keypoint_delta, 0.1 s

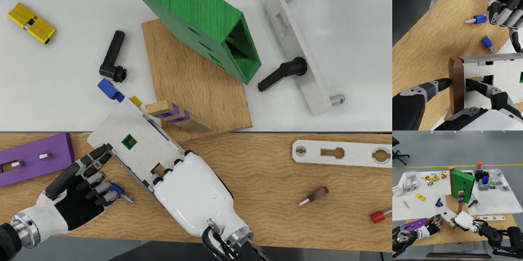R -190 746 -30, -37 92 12, -65 -35 67, 18, tips -3 117 203, -4 155 208, -13 120 143, -34 125 144, -52 130 146. L -305 740 32, 65 1 76, -5 100 3, 40, tips 11 105 207, 12 165 213, 20 119 144, 41 125 145, 59 131 146. Camera 859, -21 97 8, 98 21 0

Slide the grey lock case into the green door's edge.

R500500500488494512512506488t500500500i500500500 L506500506500496501500505501t500500500i500500500m500500500
